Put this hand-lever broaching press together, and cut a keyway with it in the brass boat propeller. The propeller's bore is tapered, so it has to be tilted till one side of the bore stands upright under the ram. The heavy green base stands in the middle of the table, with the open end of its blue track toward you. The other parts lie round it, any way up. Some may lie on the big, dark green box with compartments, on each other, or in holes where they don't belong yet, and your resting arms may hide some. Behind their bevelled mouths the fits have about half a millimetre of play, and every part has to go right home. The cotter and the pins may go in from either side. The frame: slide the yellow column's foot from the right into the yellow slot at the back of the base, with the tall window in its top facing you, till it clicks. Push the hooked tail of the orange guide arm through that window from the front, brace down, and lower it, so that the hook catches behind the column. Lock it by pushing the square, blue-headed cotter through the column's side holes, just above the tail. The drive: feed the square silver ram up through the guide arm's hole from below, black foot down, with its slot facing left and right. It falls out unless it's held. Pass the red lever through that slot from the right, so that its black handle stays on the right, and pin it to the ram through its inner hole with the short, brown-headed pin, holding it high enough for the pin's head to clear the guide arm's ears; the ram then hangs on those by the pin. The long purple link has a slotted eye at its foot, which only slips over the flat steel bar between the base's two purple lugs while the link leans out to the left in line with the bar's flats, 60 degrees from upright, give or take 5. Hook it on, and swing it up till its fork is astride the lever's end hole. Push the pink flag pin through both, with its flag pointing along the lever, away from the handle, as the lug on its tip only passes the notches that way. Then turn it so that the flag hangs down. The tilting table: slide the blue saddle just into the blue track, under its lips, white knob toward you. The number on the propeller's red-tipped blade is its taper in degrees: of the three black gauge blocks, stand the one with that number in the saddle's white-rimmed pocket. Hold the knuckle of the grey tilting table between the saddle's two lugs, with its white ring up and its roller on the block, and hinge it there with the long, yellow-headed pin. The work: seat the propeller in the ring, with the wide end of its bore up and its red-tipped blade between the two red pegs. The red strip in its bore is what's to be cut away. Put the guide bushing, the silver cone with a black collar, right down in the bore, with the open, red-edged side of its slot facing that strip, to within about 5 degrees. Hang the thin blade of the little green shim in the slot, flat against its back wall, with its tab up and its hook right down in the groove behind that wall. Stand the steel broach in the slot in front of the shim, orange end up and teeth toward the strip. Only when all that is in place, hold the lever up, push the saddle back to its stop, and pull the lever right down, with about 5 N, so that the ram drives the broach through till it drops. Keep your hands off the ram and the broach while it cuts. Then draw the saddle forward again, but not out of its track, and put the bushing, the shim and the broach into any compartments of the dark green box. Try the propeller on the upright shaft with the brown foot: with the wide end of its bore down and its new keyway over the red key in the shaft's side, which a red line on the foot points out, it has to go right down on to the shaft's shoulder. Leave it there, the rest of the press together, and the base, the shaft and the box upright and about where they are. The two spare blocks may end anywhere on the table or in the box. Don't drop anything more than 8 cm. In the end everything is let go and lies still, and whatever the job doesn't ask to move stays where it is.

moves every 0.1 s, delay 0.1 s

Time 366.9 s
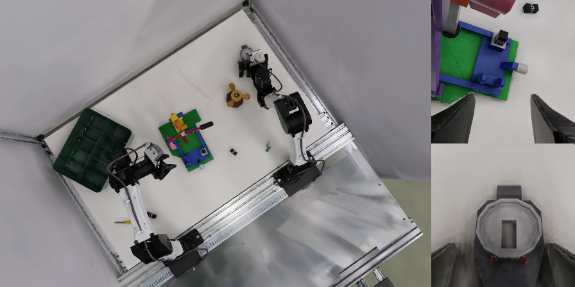C585 R534850376466529589594504535082 L458806255578545544561465429047

R506496507
R506496507
R505497506
R505499504
R503500502
R503500501
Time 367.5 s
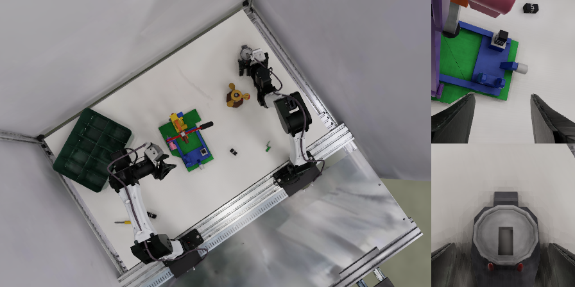C585 R535849377466528590594503534082 L458806255578545544561465429047

hold
hold
hold
hold
